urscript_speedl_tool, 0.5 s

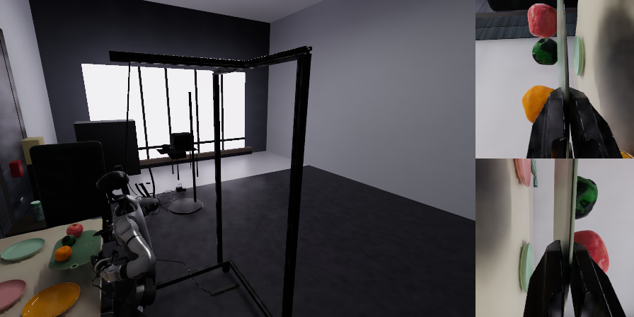R -789 750 1146, -68 -3 -74, 5 -100 -1, 5. L -696 749 963, -80 -1 60, -3 100 -2, 4. Camera 850, 0 26 97, 100 0 0

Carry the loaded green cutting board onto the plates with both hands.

speedl(in_tool([-0.004, -0.008, 0.145, 0.00, 0.15, 0.02]), a=5) # right
rq_move(255) # right
speedl(in_tool([-0.118, 0.006, 0.007, -0.01, -0.17, 0.00]), a=5) # left
rq_move(255) # left
